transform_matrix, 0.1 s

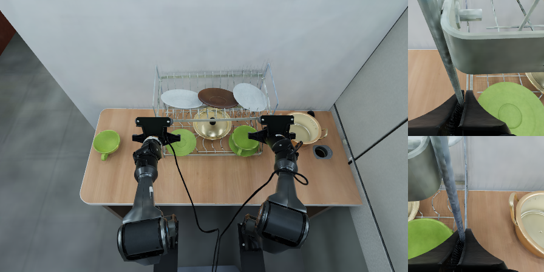R 351 -213 161, 77 1 -64, 1 -100 0, 4. L 333 188 163, 76 1 -65, 2 -100 0, 4. Camera -141 29 936, 51 -1 -86, 1 -100 1
right matrix: 0.639 0.010 0.769 0.351 0.009 -1.000 0.005 -0.213 0.769 0.003 -0.639 0.161; gripper: 0.004
left matrix: 0.648 0.015 0.761 0.333 0.013 -1.000 0.009 0.188 0.761 0.004 -0.649 0.163; gripper: 0.004

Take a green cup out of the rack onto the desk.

right matrix: 0.652 0.034 0.757 0.351 0.011 -0.999 0.036 -0.202 0.758 -0.015 -0.652 0.159; gripper: 0.000
left matrix: 0.660 0.030 0.750 0.332 0.028 -0.999 0.015 0.197 0.751 0.011 -0.661 0.159; gripper: 0.000
